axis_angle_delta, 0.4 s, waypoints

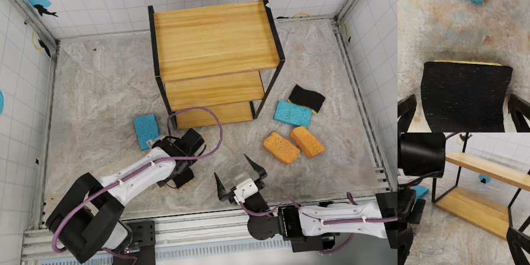R 156 -38 152, 91 38 -14, 40 -88 24, 96. L 202 138 19, 13 11 -99, 52 -85 -3, 96. Camera 28 58 873, 32 -2 -95, -9 -100 -1

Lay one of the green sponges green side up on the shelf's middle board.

right rotation: -0.31 0.24 -0.92 0.1
left position: 0.3 0.3 -1.4; rotation: -0.66 -0.67 -0.33 1.2; gripper: 5.6
